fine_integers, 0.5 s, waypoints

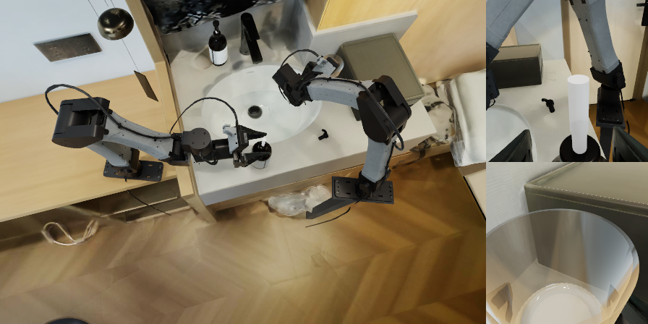R 373 -241 143, 74 -62 -25, -65 -76 -3, 70. L 52 -31 234, 22 -97 -1, -97 -22 -1, 55. Camera -237 13 980, 30 1 -95, 8 -100 2
37293,-24112,14259,20611,-7846,16146,6963,5249,-3061,23448,13805,-11075,13709,5549

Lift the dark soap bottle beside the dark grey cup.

37214,-24192,13606,20638,-7722,16153,9348,4970,-3052,23361,13666,-11181,13572,0
